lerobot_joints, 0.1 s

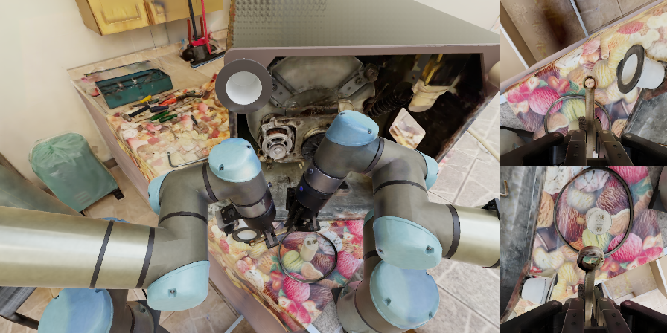R joints -23 -44 -145 -68 99 -35, 179 -127 178, -7 26 -96, -97 -22 1, 11. L joints 3 -106 135 -135 -88 -8, 166 -72 166, 6 -27 -96, 98 22 0, 10. Camera -121 2 717, 70 -5 -72, -8 -100 0
{"right_j1.pos": -23.4, "right_j2.pos": -44.4, "right_j3.pos": -145.0, "right_j4.pos": -67.9, "right_j5.pos": 99.2, "right_j6.pos": -34.6, "right_grip.pos": 12, "left_j1.pos": 3.4, "left_j2.pos": -106.4, "left_j3.pos": 135.0, "left_j4.pos": -135.0, "left_j5.pos": -87.9, "left_j6.pos": -8.4, "left_grip.pos": 12}

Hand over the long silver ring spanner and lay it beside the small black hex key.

{"right_j1.pos": -23.4, "right_j2.pos": -44.4, "right_j3.pos": -145.0, "right_j4.pos": -67.9, "right_j5.pos": 99.2, "right_j6.pos": -34.6, "right_grip.pos": 0, "left_j1.pos": 3.4, "left_j2.pos": -106.4, "left_j3.pos": 135.0, "left_j4.pos": -135.0, "left_j5.pos": -87.9, "left_j6.pos": -8.4, "left_grip.pos": 48}
